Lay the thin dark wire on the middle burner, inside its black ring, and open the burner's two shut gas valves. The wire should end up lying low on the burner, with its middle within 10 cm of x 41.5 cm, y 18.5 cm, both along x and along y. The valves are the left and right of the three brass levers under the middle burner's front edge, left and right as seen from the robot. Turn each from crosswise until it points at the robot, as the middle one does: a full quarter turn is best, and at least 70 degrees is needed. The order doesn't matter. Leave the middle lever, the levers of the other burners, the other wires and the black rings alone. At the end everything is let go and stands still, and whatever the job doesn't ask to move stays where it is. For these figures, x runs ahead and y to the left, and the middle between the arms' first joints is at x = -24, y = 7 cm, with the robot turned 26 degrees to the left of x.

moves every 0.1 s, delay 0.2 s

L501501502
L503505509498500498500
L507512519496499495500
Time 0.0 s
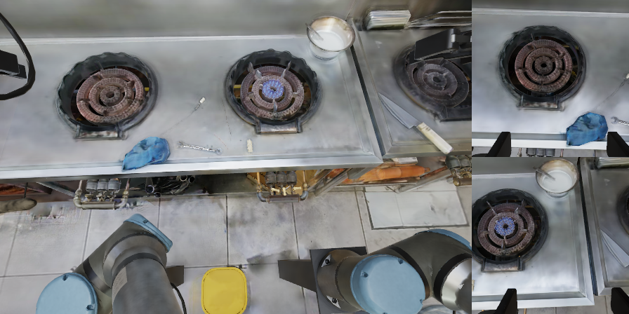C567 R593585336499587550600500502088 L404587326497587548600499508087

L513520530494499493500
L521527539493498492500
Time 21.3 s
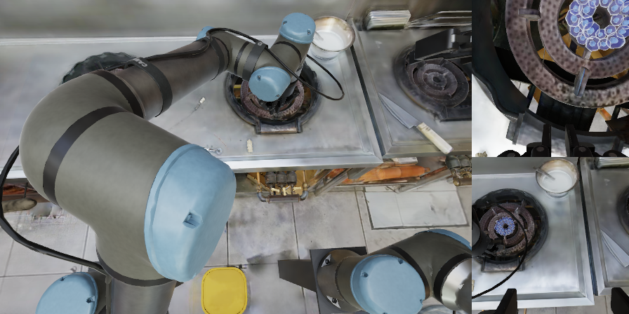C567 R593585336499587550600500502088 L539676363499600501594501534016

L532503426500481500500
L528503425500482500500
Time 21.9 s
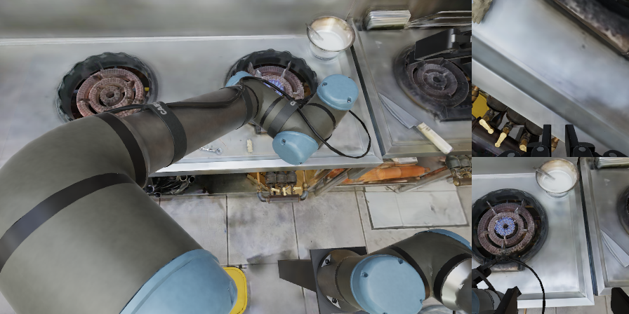C567 R593585336499587550600500502088 L555678323499600500577501564016

L506502462500491500500
L503502476500495500500
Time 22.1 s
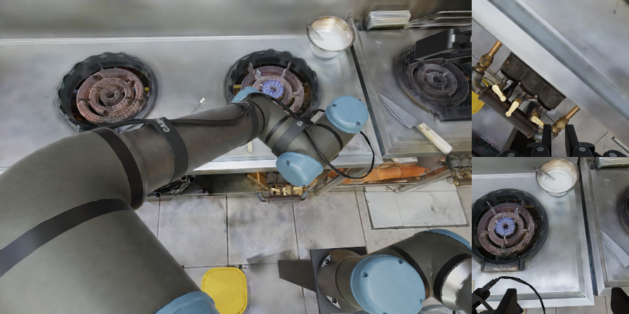C567 R593585336499587550600500502088 L558678312499600500571501570016

L501500490
L500500498
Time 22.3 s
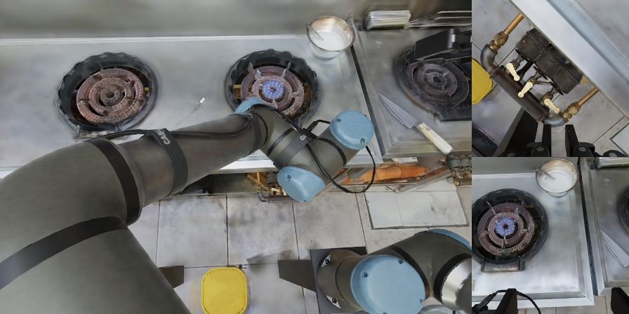C567 R593585336499587550600500502088 L559679306499600500567501574016

hold
hold
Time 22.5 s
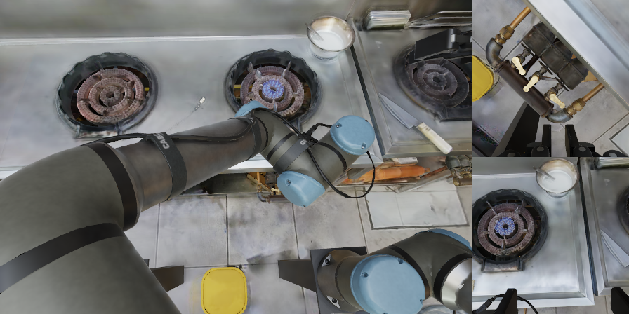C567 R593585336499587550600500502088 L559679304499600500566501575016

hold
L500504501500493500500
L499509502500487500500
L497514503500483500500
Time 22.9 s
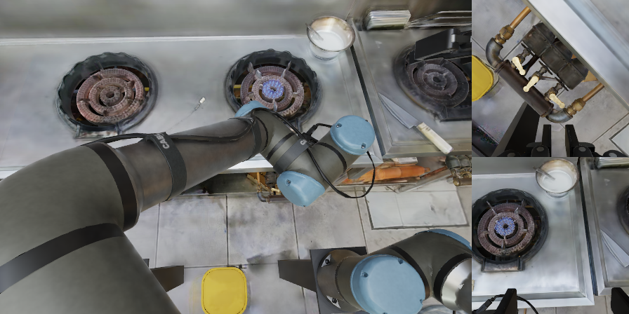C567 R593585336499587550600500502088 L559679304499600500566501575016

L496515502500483500500
L496515502500483500500
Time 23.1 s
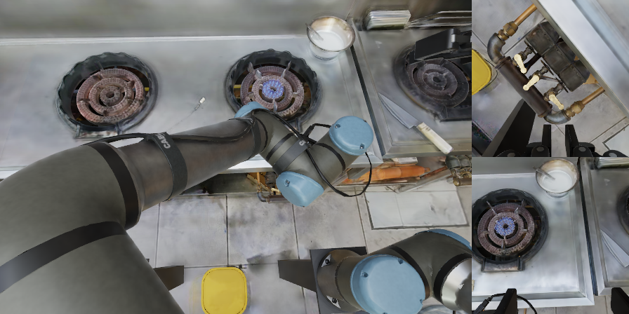C567 R593585336499587550600500502088 L559680305499600500558500581016

L497515502500483500500
L497515502500483500500
